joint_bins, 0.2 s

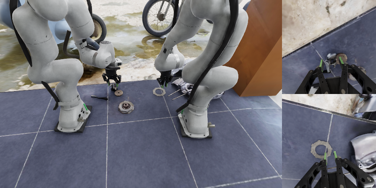R joints -10 -6 47 -170 16 166 -6, 267 -215 48, 0 0 -100, 49 -87 0, 29. L joints 19 -9 -66 -168 -27 163 -11, 251 179 53, 0 0 -100, -15 -99 0, 62. Camera -610 -80 788, 72 4 -69, 5 -100 0

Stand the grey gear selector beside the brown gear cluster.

128 128 128 128 128 128 128 86 129 128 127 128 127 128 129 181
